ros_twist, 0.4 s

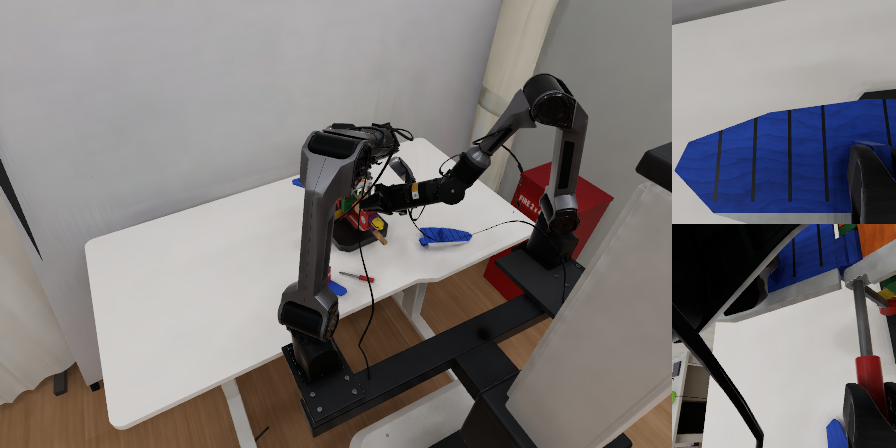R 276 30 175, 62 63 -47, 3 -62 -79, 12. L 376 81 220, 63 28 -73, 5 -95 -31, 8. Camera -392 449 840, 66 -33 -68, -45 -89 0

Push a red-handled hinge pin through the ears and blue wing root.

right_twist: {linear: {x: 0.006, y: 0.004, z: -0.011}, angular: {x: 0.44, y: 0.05, z: 0.06}}
right_gripper: {position: 0.000}
left_twist: {linear: {x: 0.000, y: -0.002, z: -0.001}, angular: {x: -0.02, y: 0.01, z: -0.02}}
left_gripper: {position: 0.000}
